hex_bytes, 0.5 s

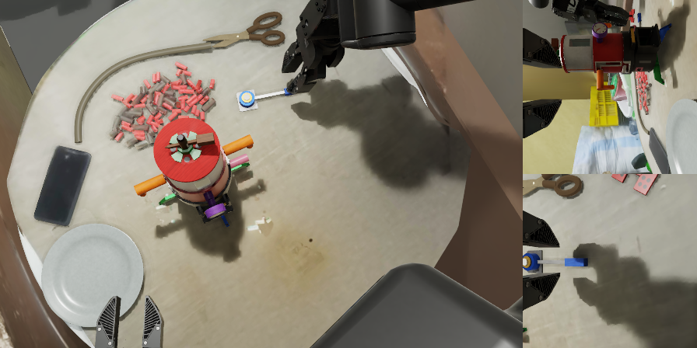R 59 943 384, -29 96 -7, 23 -1 -97, 32. L -181 792 -12, -1 15 99, -100 -3 -1, 40. Camera 1005, 0 98 22, 100 0 0

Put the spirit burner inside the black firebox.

8207F68308107EA804B138008008008008008009E0
